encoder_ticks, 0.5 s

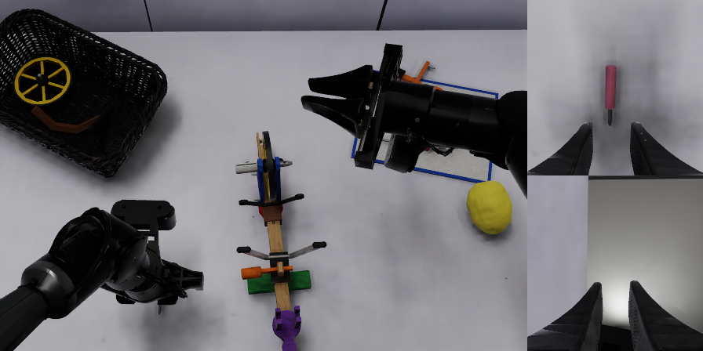R joints 12 103 -76 91 63 67, 400 -42 310, 29 94 -20, -96 28 -6, 17. L joints -31 92 -49 1 51 -27, 236 164 59, 0 -1 -100, -1 -100 1, 25. Camera 28 14 931, 40 0 -92, 1 -100 0
2188,3218,1181,3082,2767,2806,17,1700,3094,1485,2064,2628,1746,25

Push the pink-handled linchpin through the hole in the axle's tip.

2188,3217,1181,3082,2767,2806,15,1702,3123,1521,2065,2565,1751,26
